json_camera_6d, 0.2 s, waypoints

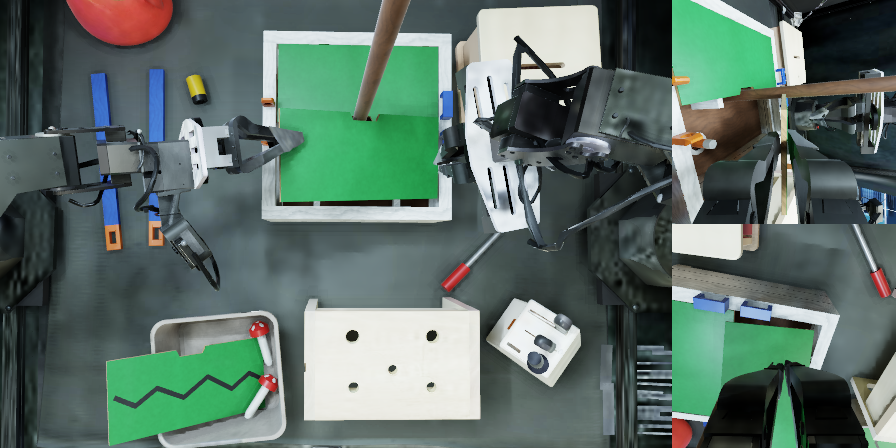R 118 -65 528, -21 3 98, 17 99 0, 0. L -47 -88 516, 91 -11 40, 41 8 -91, 5. Camera 701, 3 -3 -100
{"right": {"position": [0.118, -0.065, 0.528], "rotation": [0.964, -0.163, 0.209, 0.166, 0.986, 0.002], "gripper": 0.000}, "left": {"position": [-0.047, -0.088, 0.516], "rotation": [-0.067, -0.990, -0.121, 0.411, 0.083, -0.908], "gripper": 0.005}}

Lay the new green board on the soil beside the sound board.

{"right": {"position": [0.122, -0.067, 0.542], "rotation": [0.973, -0.152, 0.175, 0.158, 0.987, -0.020], "gripper": 0.000}, "left": {"position": [-0.051, -0.086, 0.529], "rotation": [-0.065, -0.991, -0.119, 0.421, 0.081, -0.903], "gripper": 0.000}}
